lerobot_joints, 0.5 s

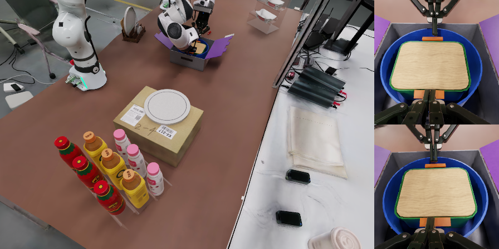R joints 31 18 7 -130 83 145 -130, 400 -89 99, -8 71 -70, 99 10 0, 0. L joints -12 21 -35 -132 -99 162 137, 388 73 101, 6 -71 -70, -100 -10 1, 0. Camera 846 -1122 841, -22 55 -80, 90 44 6
{"right_j1.pos": 31.3, "right_j2.pos": 17.8, "right_j3.pos": 7.0, "right_j4.pos": -130.2, "right_j5.pos": 82.7, "right_j6.pos": 145.0, "right_j7.pos": -129.9, "right_grip.pos": 0, "left_j1.pos": -12.1, "left_j2.pos": 20.6, "left_j3.pos": -35.4, "left_j4.pos": -131.6, "left_j5.pos": -98.7, "left_j6.pos": 162.3, "left_j7.pos": 136.8, "left_grip.pos": 0}

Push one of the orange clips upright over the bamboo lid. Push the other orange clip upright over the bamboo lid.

{"right_j1.pos": 32.4, "right_j2.pos": 19.8, "right_j3.pos": 7.4, "right_j4.pos": -128.0, "right_j5.pos": 82.7, "right_j6.pos": 146.7, "right_j7.pos": -128.5, "right_grip.pos": 0, "left_j1.pos": -13.5, "left_j2.pos": 23.7, "left_j3.pos": -35.0, "left_j4.pos": -128.7, "left_j5.pos": -98.9, "left_j6.pos": 163.9, "left_j7.pos": 137.8, "left_grip.pos": 0}
